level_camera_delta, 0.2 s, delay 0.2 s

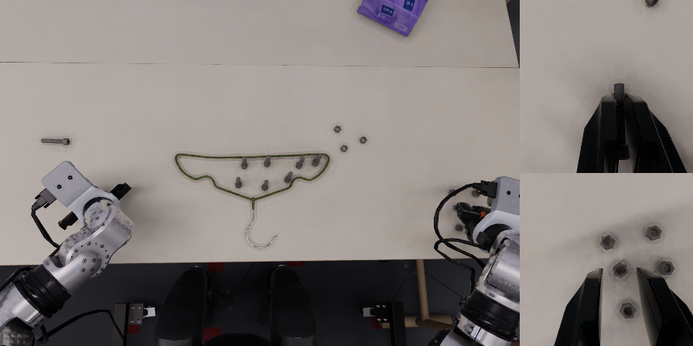R 410 675 115, 12 82 56, 98 1 -22, 25. L -275 689 141, -51 72 46, 68 1 73, 7. Camera 719, 5 97 25, 100 -5 0

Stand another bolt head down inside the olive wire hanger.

R500500500500500500501 L494485488500532500493
